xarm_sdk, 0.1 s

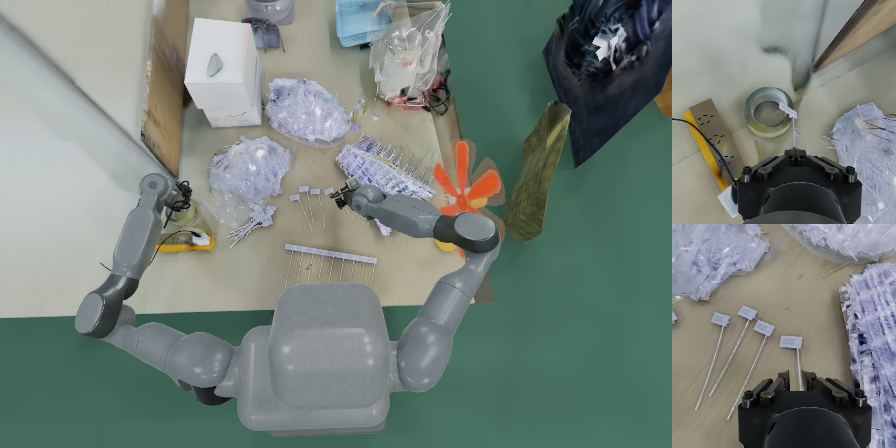R 608 -80 47, 42 28 -86, 52 -85 -3, 19. L 563 460 149, 31 12 -94, 85 -48 22, 1. Camera 9 -39 1346, 36 -2 -93, -3 -100 1
right.set_servo_cartesian([608.0, -79.9, 47.3, -178.3, -30.2, 30.7])
right.set_gripper_position(183)
left.set_servo_cartesian([563.5, 460.1, 148.6, 167.0, -14.5, 63.9])
left.set_gripper_position(9)

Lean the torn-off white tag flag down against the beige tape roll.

right.set_servo_cartesian([610.5, -79.4, 47.3, -178.9, -30.2, 32.1])
right.set_gripper_position(190)
left.set_servo_cartesian([568.0, 468.3, 145.0, 167.3, -14.1, 65.3])
left.set_gripper_position(0)
